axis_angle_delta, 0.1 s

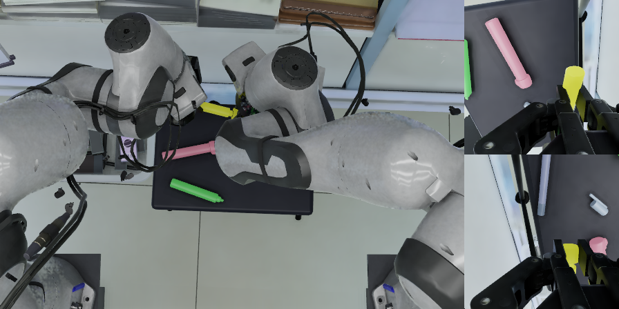R 335 -15 -181, 4 23 -97, -98 19 0, 21. L 351 68 -160, -4 -23 -97, 98 -19 0, 17. Camera -3 -18 1145, 19 1 -98, 0 -100 -1

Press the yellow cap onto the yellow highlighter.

right position: 0.3 1.2 0.1; rotation: -0.98 0.19 0.04 0.2; gripper: 0.0
left position: -0.2 -1.2 -0.3; rotation: 0.51 -0.01 0.86 0.2; gripper: 0.0
